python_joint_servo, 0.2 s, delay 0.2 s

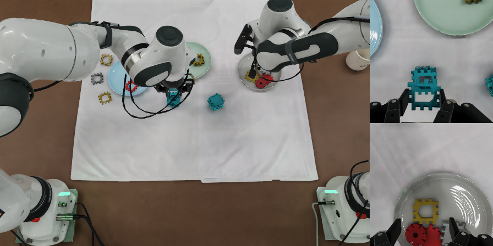R joints 13 25 15 -121 -12 145 -26, 499 -249 59, -1 0 -100, 90 -44 0, 75. L joints -38 22 -13 -120 11 141 -58, 378 79 99, 3 2 -100, -1 -100 -2, 50. Camera -86 26 1031, 34 1 -94, -1 -100 -2
right.servo_j([0.227, 0.439, 0.270, -2.120, -0.211, 2.525, -0.447])
right.gripper.move(0.075)
left.servo_j([-0.669, 0.392, -0.233, -2.086, 0.192, 2.462, -1.020])
left.gripper.move(0.050)

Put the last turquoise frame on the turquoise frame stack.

left.servo_j([-0.647, 0.373, -0.246, -2.111, 0.132, 2.460, -1.010])
left.gripper.move(0.030)
